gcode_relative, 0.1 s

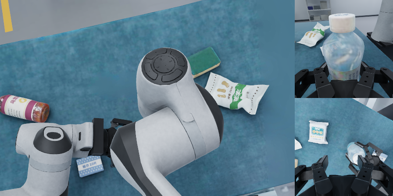R 310 -75 247, -4 1 -100, -37 93 2, 60. L 310 -29 91, -26 -89 -37, -96 28 1, 51. Camera 140 8 1010, 31 -10 -95, -31 -95 0

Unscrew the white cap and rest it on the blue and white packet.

T1 G91 G1 X0.3 Y7.3 Z-5.3
T2 G91 G1 X0.2 Y-0.1 Z-2.6 A0.1 B-0.1 C0.0 S11.6
